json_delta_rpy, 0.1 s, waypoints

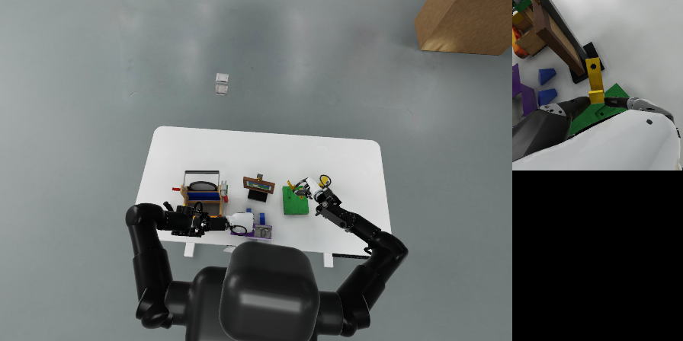R 465 -164 109, 19 76 -62, 81 -48 -34, 15, tips -19 120 199, -20 162 220, -32 110 174, -53 115 167, -72 125 156. L 286 57 57, -5 4 -100, 4 -100 -4, 25, tips 30 114 189, 33 175 200, 39 126 148, 60 131 142, 82 134 135. Camera 37 5 1247, 41 0 -91, 4 -100 1

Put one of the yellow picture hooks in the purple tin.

{"right": {"position": {"x": -5.2, "y": 6.5, "z": 9.0}, "rotation": {"roll": 3.6, "pitch": 12.1, "yaw": -18.6}, "grip": 0.00, "thumb": {"thumb_x": 0.1, "thumb_y": -0.5, "thumb_z": 0.2}, "index": {"index_x": 0.0, "index_y": 0.1, "index_z": 0.0}, "ring": {"ring_x": 0.0, "ring_y": 0.0, "ring_z": -0.1}}, "left": {"position": {"x": 0.6, "y": 2.7, "z": -1.7}, "rotation": {"roll": 0.4, "pitch": 0.5, "yaw": 0.7}, "grip": 0.00, "thumb": {"thumb_x": -0.1, "thumb_y": -0.1, "thumb_z": 0.0}, "index": {"index_x": 0.0, "index_y": -0.8, "index_z": -0.1}, "ring": {"ring_x": 0.0, "ring_y": 0.0, "ring_z": -0.1}}}
